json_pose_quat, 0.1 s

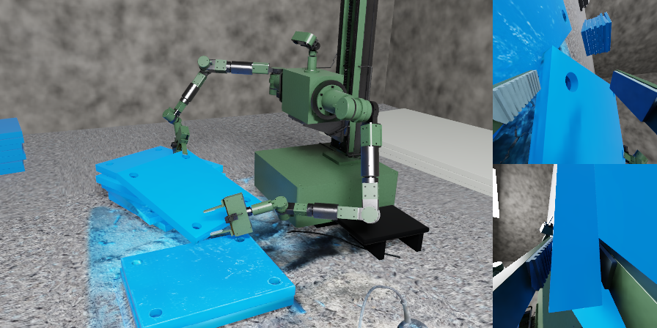R 541 -283 262, 9 91 -40, 24 -41 -88, 43. L 559 279 175, 91 -30 -28, 19 -31 93, 86. Camera 938 1742 965, -32 -88 -34, -94 34 0
{"right": {"position": [0.541, -0.283, 0.262], "rotation": [0.539, -0.832, -0.077, -0.105], "gripper": 0.043}, "left": {"position": [0.559, 0.279, 0.175], "rotation": [0.439, 0.700, 0.389, 0.407], "gripper": 0.086}}

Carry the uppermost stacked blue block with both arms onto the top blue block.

{"right": {"position": [0.546, -0.283, 0.265], "rotation": [0.541, -0.830, -0.076, -0.109], "gripper": 0.000}, "left": {"rotation": [0.440, 0.700, 0.388, 0.407]}}
